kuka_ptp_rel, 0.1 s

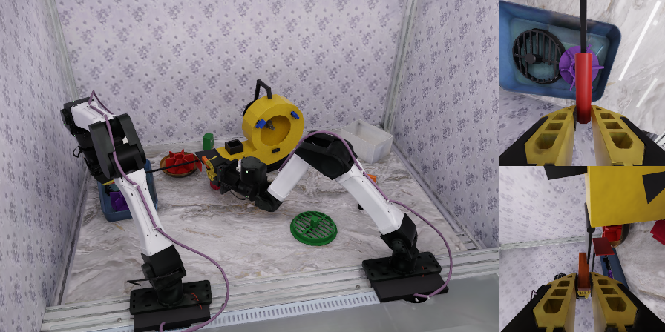R joints 53 137 75 65 15 95, 403 169 128, 78 63 3, -4 10 -99, 14. L joints 26 121 111 -80 10 100, 372 473 131, 7 -15 -99, -95 -32 -2, 18. Camera -735 226 941, 80 -13 -58, -16 -99 0

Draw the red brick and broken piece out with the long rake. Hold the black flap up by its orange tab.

R: GRIP(0.0)
L: PTP_REL {A1 0.10, A2 0.03, A3 0.03, A4 -0.08, A5 -0.02, A6 0.08}
L: GRIP(0.0)
